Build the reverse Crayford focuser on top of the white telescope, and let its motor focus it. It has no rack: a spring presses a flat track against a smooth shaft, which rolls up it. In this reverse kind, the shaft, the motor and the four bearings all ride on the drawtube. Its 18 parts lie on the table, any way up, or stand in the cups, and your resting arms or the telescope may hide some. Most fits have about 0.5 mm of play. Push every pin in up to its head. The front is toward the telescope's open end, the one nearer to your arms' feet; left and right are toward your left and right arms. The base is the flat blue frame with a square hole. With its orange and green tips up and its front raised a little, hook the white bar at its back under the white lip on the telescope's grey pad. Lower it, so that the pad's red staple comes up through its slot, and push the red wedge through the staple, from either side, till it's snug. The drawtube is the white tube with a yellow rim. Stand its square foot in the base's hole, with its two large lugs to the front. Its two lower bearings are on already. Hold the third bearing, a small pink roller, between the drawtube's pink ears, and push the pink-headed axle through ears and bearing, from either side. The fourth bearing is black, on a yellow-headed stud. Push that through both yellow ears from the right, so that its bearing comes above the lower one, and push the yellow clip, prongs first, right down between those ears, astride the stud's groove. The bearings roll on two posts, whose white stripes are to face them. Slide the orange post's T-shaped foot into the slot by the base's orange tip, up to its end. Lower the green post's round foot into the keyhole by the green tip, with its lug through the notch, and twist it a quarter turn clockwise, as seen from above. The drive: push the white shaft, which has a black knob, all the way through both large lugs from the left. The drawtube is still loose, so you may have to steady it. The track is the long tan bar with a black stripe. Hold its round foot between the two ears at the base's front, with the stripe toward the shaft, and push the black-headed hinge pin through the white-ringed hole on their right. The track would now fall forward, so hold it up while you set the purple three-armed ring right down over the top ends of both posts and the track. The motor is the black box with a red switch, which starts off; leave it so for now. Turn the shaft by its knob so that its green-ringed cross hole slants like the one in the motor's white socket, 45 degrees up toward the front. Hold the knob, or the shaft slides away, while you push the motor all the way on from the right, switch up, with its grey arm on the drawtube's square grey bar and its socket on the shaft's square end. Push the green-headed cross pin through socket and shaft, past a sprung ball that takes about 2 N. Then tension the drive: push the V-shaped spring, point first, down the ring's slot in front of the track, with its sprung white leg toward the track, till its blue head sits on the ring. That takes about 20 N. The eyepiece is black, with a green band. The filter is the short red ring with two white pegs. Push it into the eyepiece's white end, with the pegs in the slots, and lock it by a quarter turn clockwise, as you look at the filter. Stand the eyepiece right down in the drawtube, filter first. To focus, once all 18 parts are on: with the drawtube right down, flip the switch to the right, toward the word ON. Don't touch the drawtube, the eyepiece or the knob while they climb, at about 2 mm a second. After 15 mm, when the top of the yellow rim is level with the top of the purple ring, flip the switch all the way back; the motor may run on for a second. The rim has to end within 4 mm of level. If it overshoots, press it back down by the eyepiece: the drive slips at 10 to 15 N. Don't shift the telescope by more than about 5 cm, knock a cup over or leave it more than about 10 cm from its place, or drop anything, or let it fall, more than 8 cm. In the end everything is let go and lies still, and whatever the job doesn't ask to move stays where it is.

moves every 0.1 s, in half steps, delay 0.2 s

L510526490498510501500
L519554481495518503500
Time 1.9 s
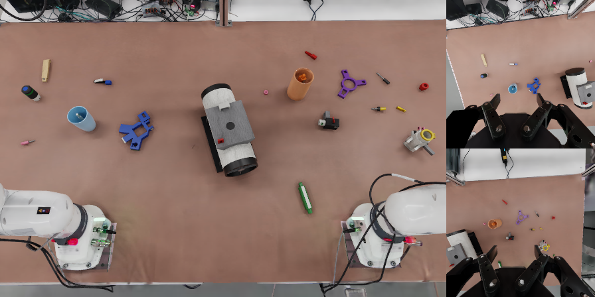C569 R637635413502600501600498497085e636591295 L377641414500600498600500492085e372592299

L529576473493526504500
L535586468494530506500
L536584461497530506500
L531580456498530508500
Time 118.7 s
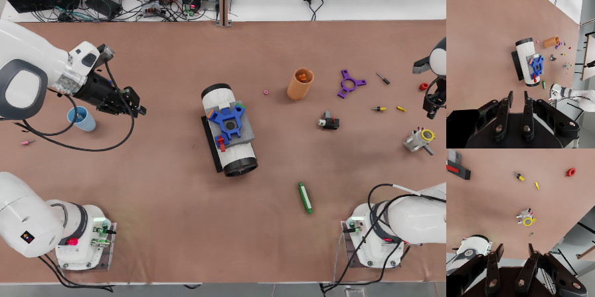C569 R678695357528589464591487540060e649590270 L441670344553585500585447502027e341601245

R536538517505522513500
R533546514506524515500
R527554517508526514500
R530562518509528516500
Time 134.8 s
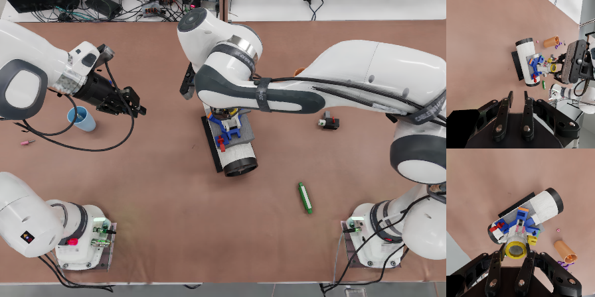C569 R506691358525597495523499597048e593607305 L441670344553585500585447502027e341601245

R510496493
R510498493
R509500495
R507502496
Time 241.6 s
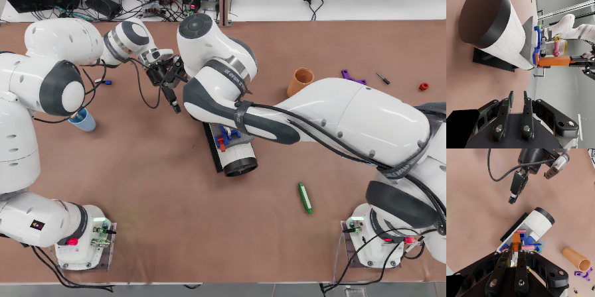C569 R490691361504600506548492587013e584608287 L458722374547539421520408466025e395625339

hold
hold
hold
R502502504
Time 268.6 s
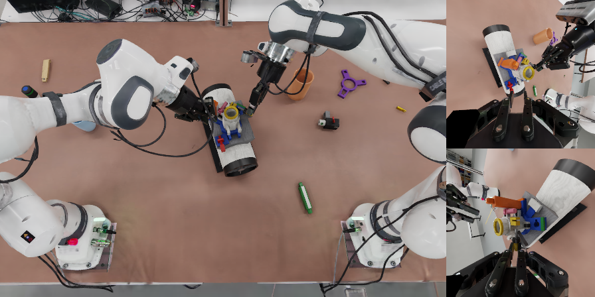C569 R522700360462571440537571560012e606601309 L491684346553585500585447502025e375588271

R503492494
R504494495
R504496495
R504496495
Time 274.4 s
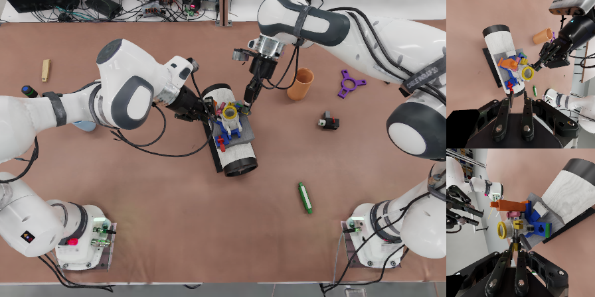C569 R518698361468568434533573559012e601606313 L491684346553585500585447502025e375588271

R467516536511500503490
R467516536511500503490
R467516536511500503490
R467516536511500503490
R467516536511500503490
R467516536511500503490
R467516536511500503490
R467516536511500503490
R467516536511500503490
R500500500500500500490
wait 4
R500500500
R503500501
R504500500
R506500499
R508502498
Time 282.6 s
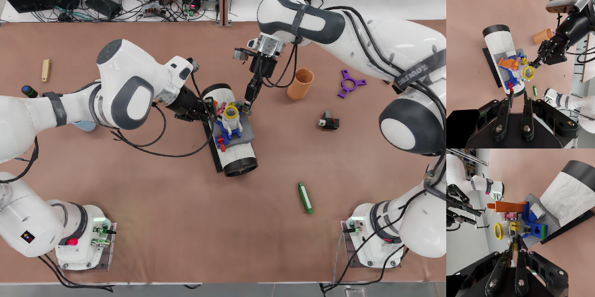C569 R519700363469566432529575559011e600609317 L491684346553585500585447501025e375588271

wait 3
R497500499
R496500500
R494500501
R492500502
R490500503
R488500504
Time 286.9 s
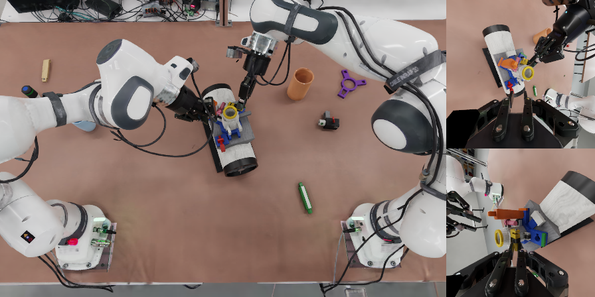C569 R514700365469568434530573561019e597611318 L491684346553585500585447502025e375588271

R500498496
R500498496
R500498496
R500498496
R500498496
R500498496
R500498496
R500498496
R500498496
R507488505499498503500
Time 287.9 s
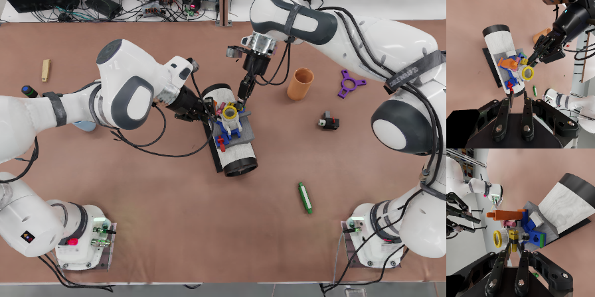C569 R514700366469568434530573562025e597611318 L491684346553585500585447502025e375588271

R516480512499498507500
R533468528500498504500
R550456543502498504500
R577460550505496502500
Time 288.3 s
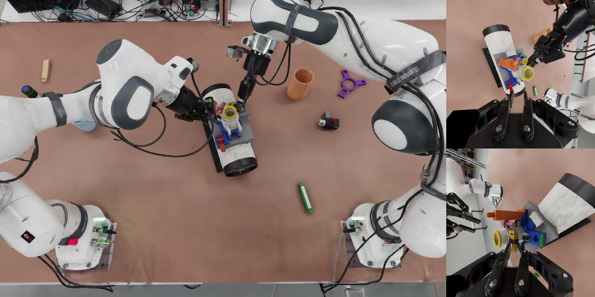C569 R514700366468568435530573561025e598610318 L491684346553585500585447502025e375588271

R601470544508494498500
R618484534508492494500
R601494514507490492500
R605502505506490490500
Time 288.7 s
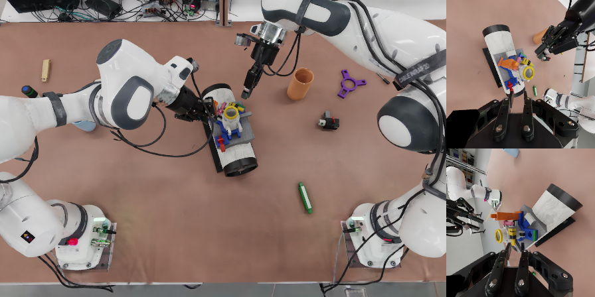C569 R520695374464571439532571563025e600609318 L491684346553585500585447502025e375588271

R612506501508490489500
R625510508510490488500
R604506503507490492500
R606504502507490492500
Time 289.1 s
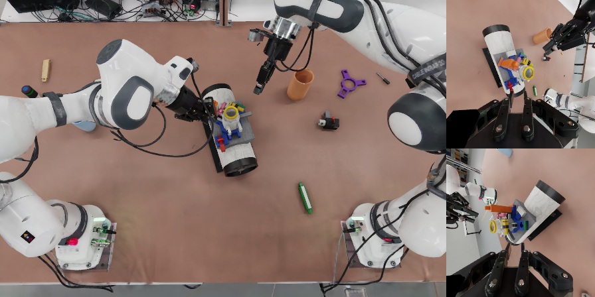C569 R532696378467575443536566566025e605606316 L491684346553585500585447502025e375588271

R611506504506490490500
R624510506510490488500
R603508502507490492500
R606508500507490492500
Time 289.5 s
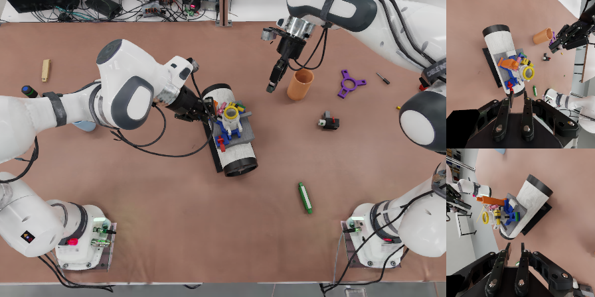C569 R543697381469578447538562568025e608603314 L491684346553585500585447502025e375588271

R611508500507490492500
R624512502508490489500
R603506497504490491500
R605506496504490491500
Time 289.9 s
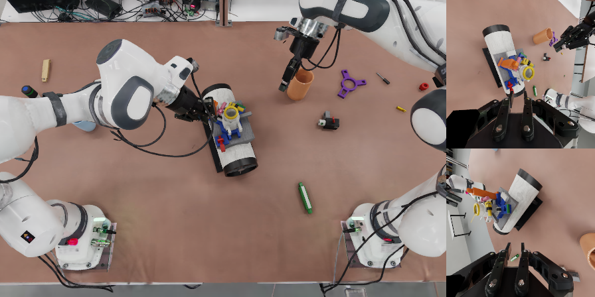C569 R553698383470581450540558570025e611601312 L491684346553585500585447502025e375588271

R610508498506490490500
R621512501508490489500
R600508496505490493500
R604508494505490493500
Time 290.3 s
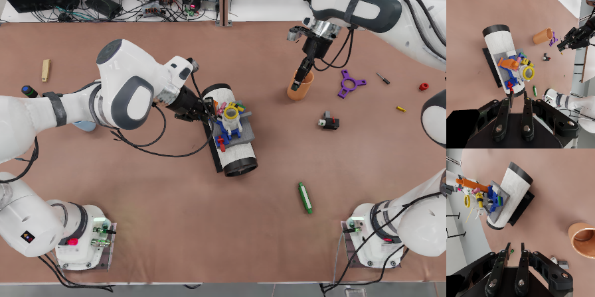C569 R564700386472584453543554572025e615599311 L491684346553585500585447502025e375588271

R608510494506490490500
R621512497508490489500
R600506492504490491500
R602506491503490494500
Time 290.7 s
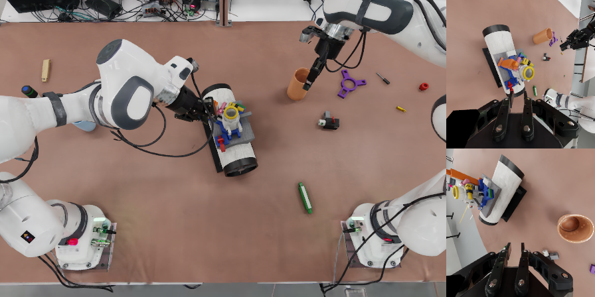C569 R575703388474587457545550574025e618597309 L491684346553585500585447502025e375588271

R607508492504490491500
R621512497506490490500
R598508493504490491500
R600508492504490491500
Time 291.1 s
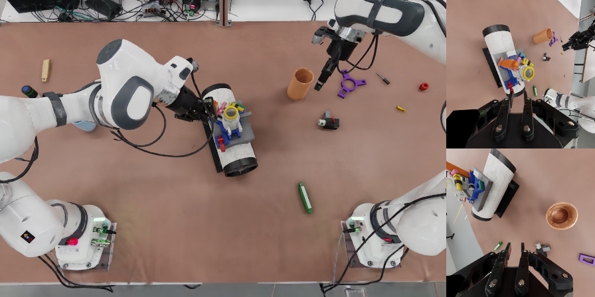C569 R587705389476589461547546575025e621596308 L491684346553585500585447502025e375588271

R604510492504490491500
R616512492506490490500
R596508489502490492500
R601508489502490492500
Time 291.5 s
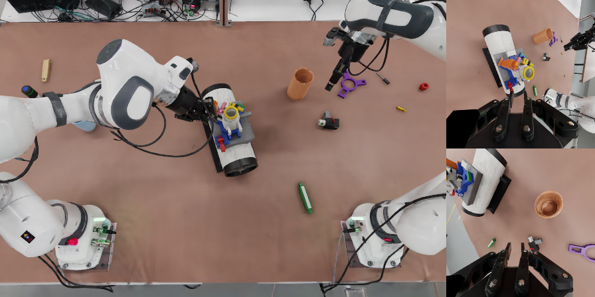C569 R599709391479591465549541577025e624595307 L491684346553585500585447502025e375588271

R604510490504490491500
R616514492506490490500
R595508487502490492500
R597508486502490492500
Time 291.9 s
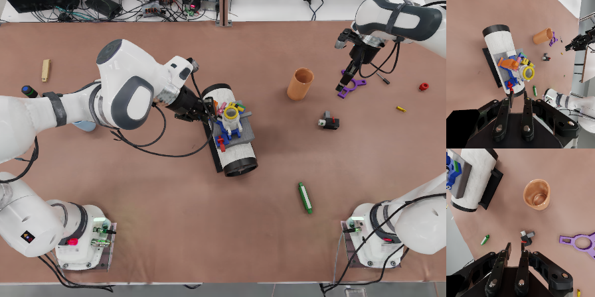C569 R609711393480593468551537578025e626595306 L491684346553585500585447502025e375588271

R601508489504490491500
R613514491504490491500
R593508487502490492500
R596510485502490492500
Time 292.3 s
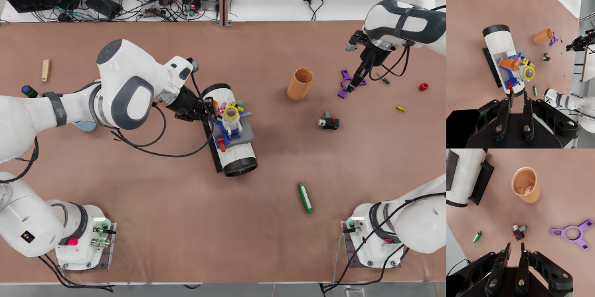C569 R620715394483594472553533578025e628594306 L491684346553585500585447502025e375588271

R600512487502490490500
R610516489503490489500
R591510488500488491500
R595514487502490490500
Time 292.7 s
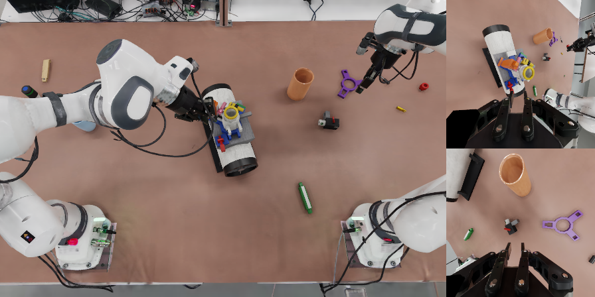C569 R632718395485596477555528579025e630594307 L491684346553585500585447502025e375588271

R599518490502490490500e523502506
R612526492503490489500
R592520489500488491500
R594522488499488489504
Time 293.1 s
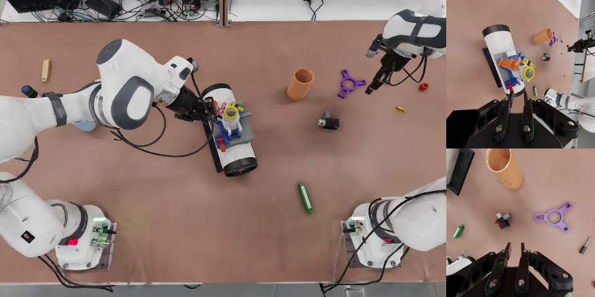C569 R641721396487597481556523580025e632594307 L491684346553585500585447502025e375588271

R596526492501488488500
R606534495501490486500
R590530490498490488500
R595534490496490488500
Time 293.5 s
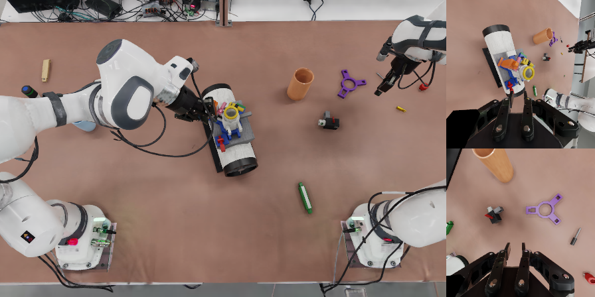C569 R652724397489598486557518580029e634595307 L491684346553585500585447502025e375588271

R598538493498488488500
R609542496500490487500
R589534493497490490500
R588538491498490492500
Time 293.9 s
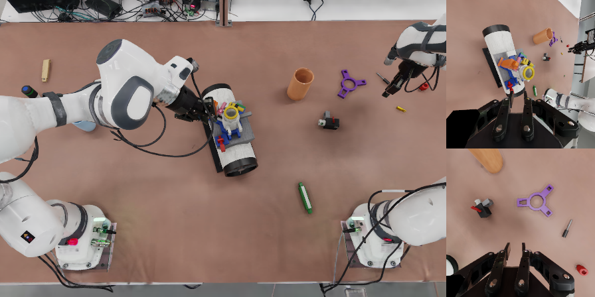C569 R663728398493599490559512580029e635596310 L491684346553585500585447502025e375588271

R588542496500490491500
R592546498502492492500
R577540495499492494500
R569540493497492495500
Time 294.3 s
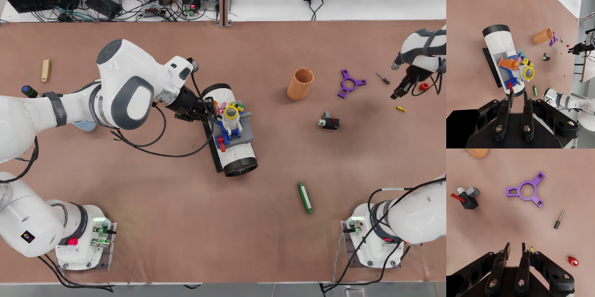C569 R675733399499600495559505580029e635598315 L491684346553585500585447502025e375588271

R559536496497492495500
R553532497498492496500
R548530497498490496500
R543528495496490497500
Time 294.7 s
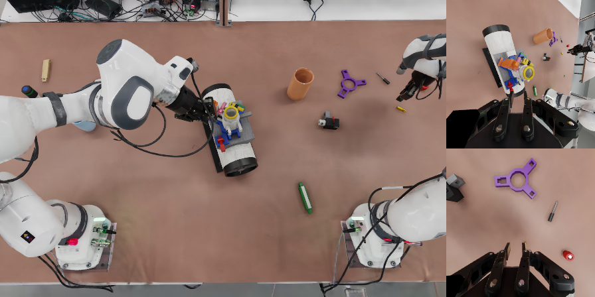C569 R682737400501600497560501580029e636600318 L491684346553585500585447502025e375588271

R536524495495490498500
R531522495496490500500
R529522496496490500500
R529522496496490500500
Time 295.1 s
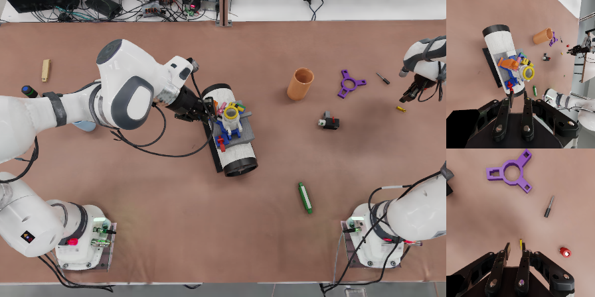C569 R687740400504600499561498579029e636601321 L491684346553585500585447502025e375588271

R529522496496490500500
R522520495494490501500
R518516495494490501500
R513514495494490501500
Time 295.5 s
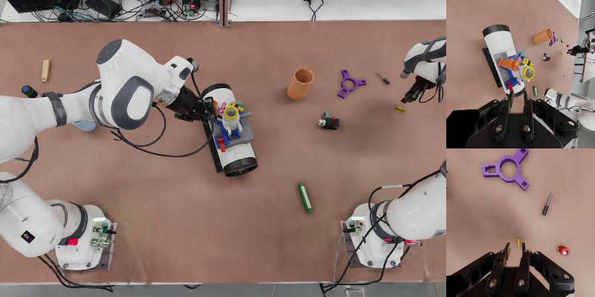C569 R690741400504600501561497579029e636602322 L491684346553585500585447502025e375588271

R512512496494488501500
R511510494492488502500
R512512493492490502500
R512510493492492502500
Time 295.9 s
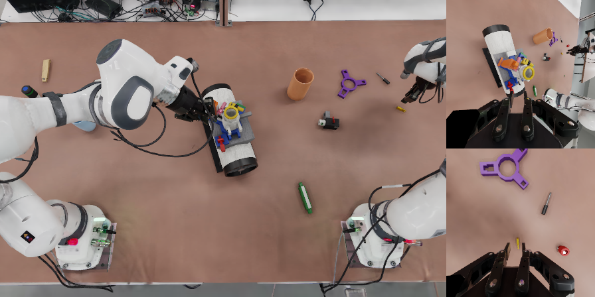C569 R690742400505600501560496580029e637603322 L491684346553585500585447502025e375588271

R510506497494494501500
R507502501496496500500
hold
hold
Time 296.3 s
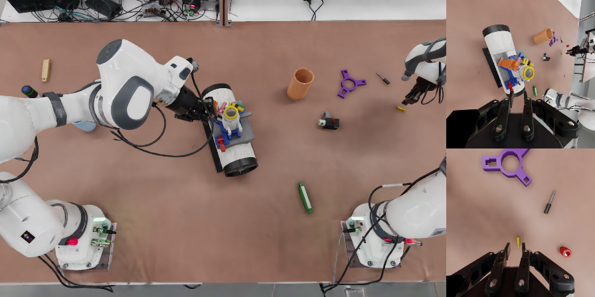C569 R692744399504600499558499582029e637603324 L491684346553585500585447502025e375588271

hold
R498498496
R500498496
R500498496
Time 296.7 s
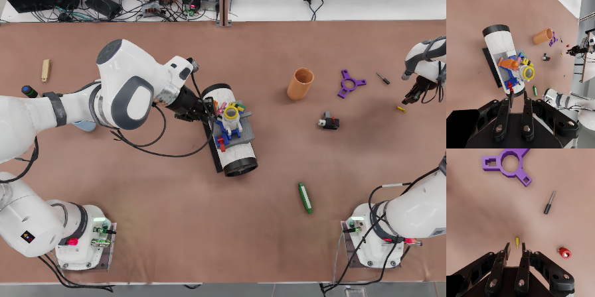C569 R692744400504600498557499582029e637604324 L491684346553585500585447502025e375588271

R500498496
R498498496
R498498496
R498498496
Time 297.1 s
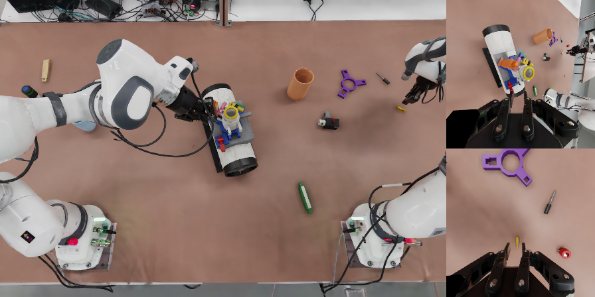C569 R692744400504600498557499582029e637604324 L491684346553585500585447502025e375588271

R500522496
R499542494
R500556496
R502562499
R504552503
R503546505
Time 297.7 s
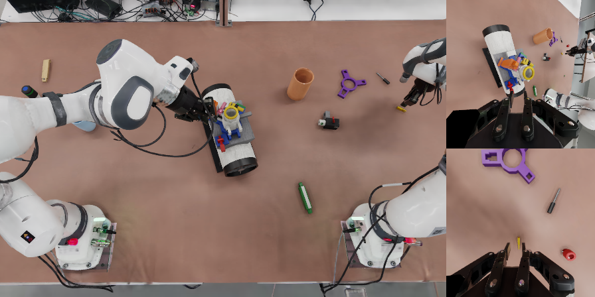C569 R691748398504600496557500582029e637605326 L491684346553585500585447502025e375588271

R505536509
R504530512
R504528512
R505526513
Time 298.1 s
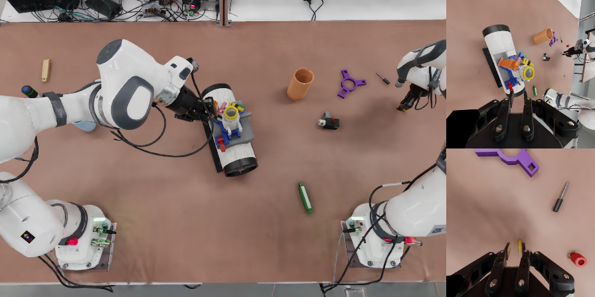C569 R692754397505600496558501582029e638608330 L491684346553585500585447502025e375588271

R503526514
R503528514
R503524514
R506520515
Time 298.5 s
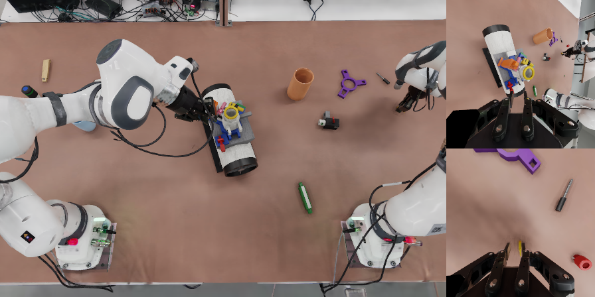C569 R691756397505600496558501582029e638609331 L491684346553585500585447502025e375588271

R506514515
R506510515
R504510516
R504510516
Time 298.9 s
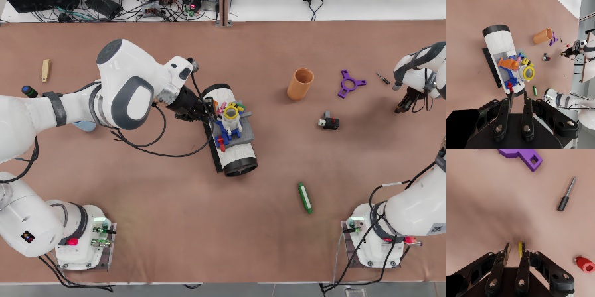C569 R692757397505600496558501582029e638610332 L491684346553585500585447502025e375588271

R504510512
R504508507
R502504504
hold
